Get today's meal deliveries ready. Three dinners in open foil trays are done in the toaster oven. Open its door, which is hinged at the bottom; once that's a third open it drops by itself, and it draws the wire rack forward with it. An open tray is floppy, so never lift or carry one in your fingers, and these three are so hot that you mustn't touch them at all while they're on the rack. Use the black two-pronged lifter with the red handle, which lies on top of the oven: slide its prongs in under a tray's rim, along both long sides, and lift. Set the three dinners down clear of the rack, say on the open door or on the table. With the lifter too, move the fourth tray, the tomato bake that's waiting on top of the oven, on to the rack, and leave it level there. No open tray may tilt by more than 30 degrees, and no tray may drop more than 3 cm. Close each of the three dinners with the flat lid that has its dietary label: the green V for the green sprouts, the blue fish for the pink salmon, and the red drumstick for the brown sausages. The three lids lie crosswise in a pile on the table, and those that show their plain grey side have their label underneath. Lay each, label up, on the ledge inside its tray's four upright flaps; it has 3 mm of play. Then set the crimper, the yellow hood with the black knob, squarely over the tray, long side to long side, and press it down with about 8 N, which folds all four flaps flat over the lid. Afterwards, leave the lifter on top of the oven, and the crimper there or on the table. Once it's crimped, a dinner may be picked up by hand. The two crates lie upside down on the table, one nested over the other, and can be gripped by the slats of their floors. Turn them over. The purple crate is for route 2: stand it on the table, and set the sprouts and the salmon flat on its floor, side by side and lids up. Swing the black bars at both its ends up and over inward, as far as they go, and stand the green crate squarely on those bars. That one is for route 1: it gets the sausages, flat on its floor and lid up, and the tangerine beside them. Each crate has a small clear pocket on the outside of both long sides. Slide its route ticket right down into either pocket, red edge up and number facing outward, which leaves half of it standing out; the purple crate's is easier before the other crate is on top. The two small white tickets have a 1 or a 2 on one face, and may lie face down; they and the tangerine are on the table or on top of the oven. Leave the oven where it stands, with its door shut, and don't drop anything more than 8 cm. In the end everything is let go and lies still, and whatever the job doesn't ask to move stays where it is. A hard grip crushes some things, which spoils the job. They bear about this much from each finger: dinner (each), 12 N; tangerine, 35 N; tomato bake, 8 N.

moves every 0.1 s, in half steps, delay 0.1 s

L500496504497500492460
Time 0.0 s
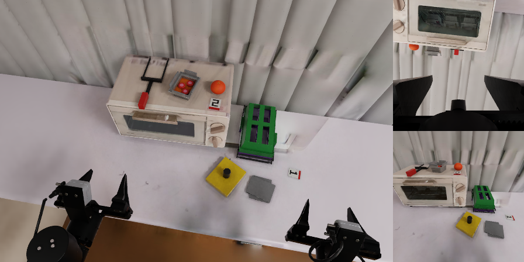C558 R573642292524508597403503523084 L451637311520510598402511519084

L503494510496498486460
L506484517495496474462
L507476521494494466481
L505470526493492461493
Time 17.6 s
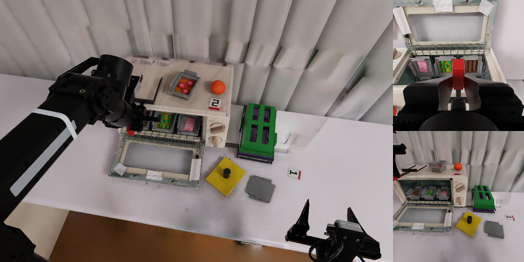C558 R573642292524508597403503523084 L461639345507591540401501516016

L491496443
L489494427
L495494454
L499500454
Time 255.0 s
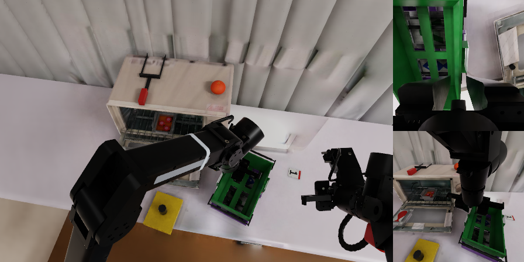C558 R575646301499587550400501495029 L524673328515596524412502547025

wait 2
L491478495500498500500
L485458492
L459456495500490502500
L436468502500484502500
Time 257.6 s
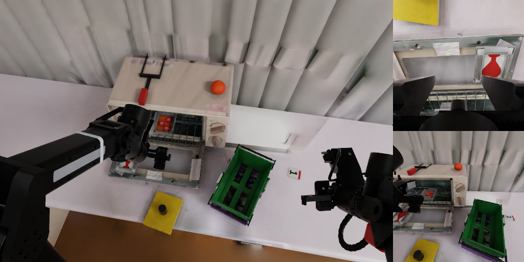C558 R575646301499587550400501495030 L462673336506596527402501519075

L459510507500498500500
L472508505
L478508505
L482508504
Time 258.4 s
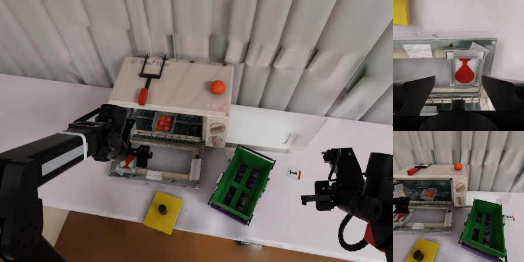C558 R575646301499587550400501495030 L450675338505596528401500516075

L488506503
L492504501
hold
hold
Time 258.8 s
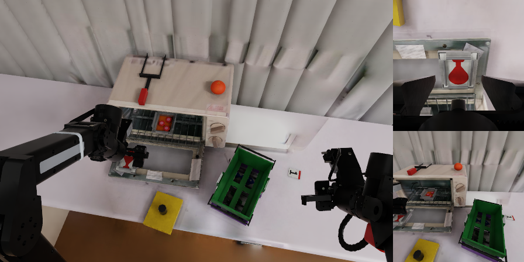C558 R575646301499587550400501495030 L448676338504596528401500516075

hold
hold
hold
hold
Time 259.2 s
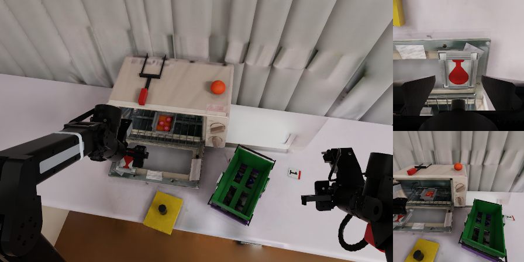C558 R575646301499587550400501495030 L448676338505596528401500516075

L502510502500498500500
L502518504
L502520504
L502514504500496500500
L502512504
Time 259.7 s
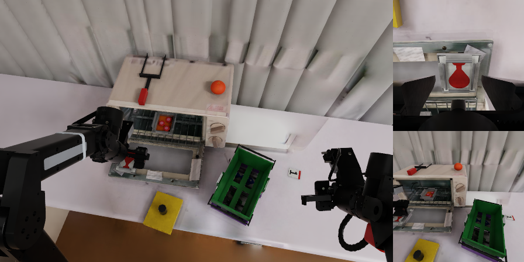C558 R575646301499587550400501495030 L448679338505596528401501516075

L500514504
L501514506
L501514506
L500508504
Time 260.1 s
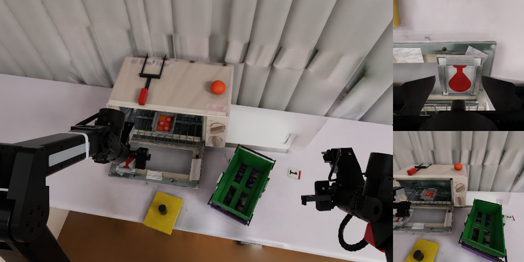C558 R575646301499587550400501495030 L449682339505596527401501516075

hold
hold
hold
hold
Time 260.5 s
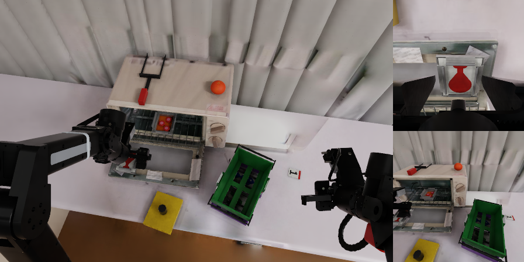C558 R575646301499587550400501495030 L449682339505596528401501515075

hold
L498500500500500500488
L498500500500500500488
L500500500500500500493
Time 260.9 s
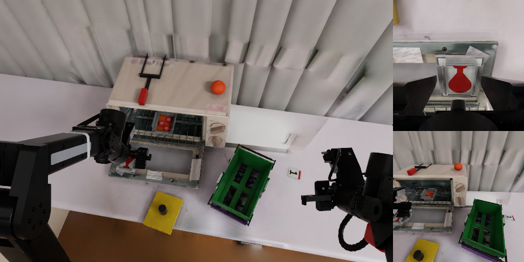C558 R575646301499587550400501495030 L449682339505596528401501515068

hold
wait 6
L500476500
L502452500500502500500
L517438492500516500500
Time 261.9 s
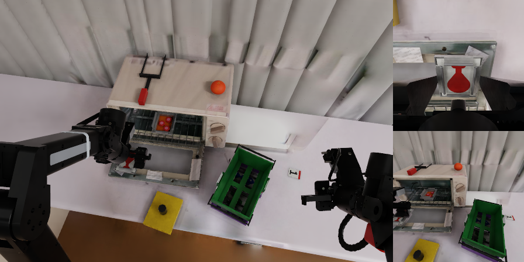C558 R575646301499587550400501495030 L449680339505596527401500515066

L534442484500530500500
L547462474498542500500
L551476474498546500500
L551484476498548500500
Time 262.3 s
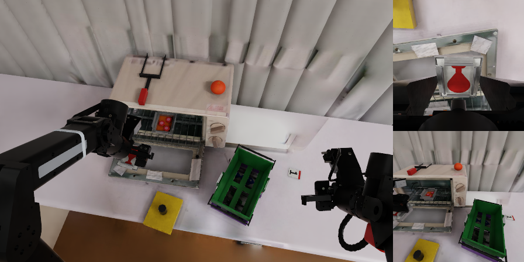C558 R575646301499587550400501495030 L455671337509596527405500532066

L552482478500548500500
L552482478502548500500
L554482477502548500500
L553482475500548500500
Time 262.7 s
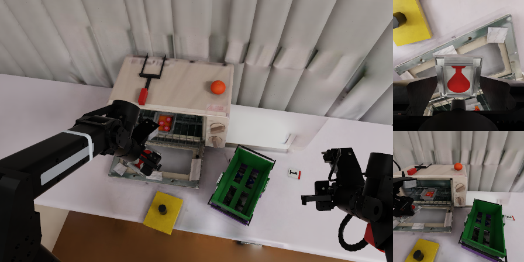C558 R575646301499587550400501495030 L464669333516596522419500558066

L553480475500548498500
L551480476500548498500
L551482474500548498500
L553482473500548500500
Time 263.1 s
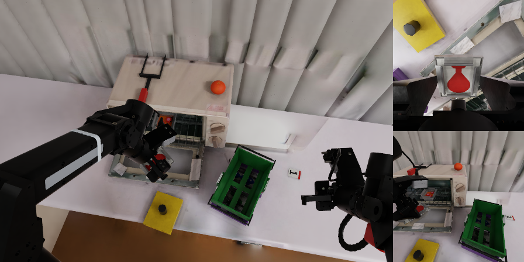C558 R575646301499587550400501495030 L474666330522596517439500579066

L553484472498548500500
L553484472498546498500
L551484472498546498500
L553484472498548498500
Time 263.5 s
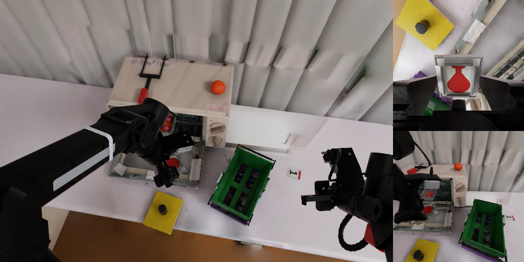C558 R575646301499587550400501495030 L483663326525596510464500593066

L555484469498548498500
L562484466498548498500
L570484465498548498500
L575484467498544498500
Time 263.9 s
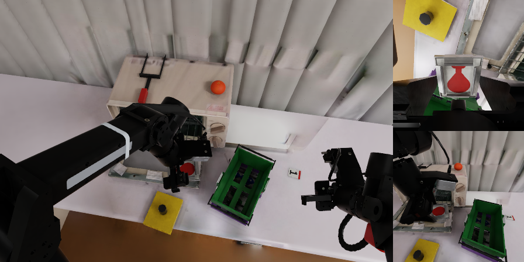C558 R575646301499587550400501495030 L494660321527596503492499600066

L575486469496540498500
L559490473496530498500
L557490473496528500500
L563488472496530500500
